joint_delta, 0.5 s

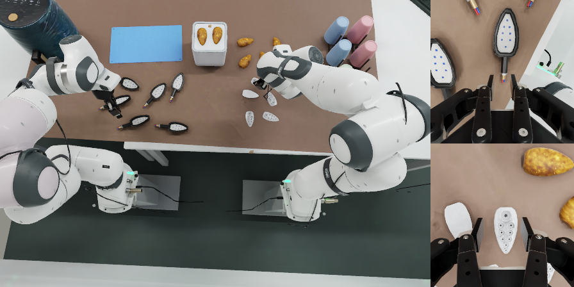R joints 24 -6 1 -152 57 161 -88, 433 -196 44, 21 41 -89, 88 -47 -1, 49. L joints -9 -32 7 -162 -7 110 67, 236 378 80, -35 -16 -92, -83 -41 39, 28. Camera -142 -28 1145, 24 1 -97, 4 -100 0

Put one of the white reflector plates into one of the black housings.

R504505498506521507480501 L485482514445486554537500
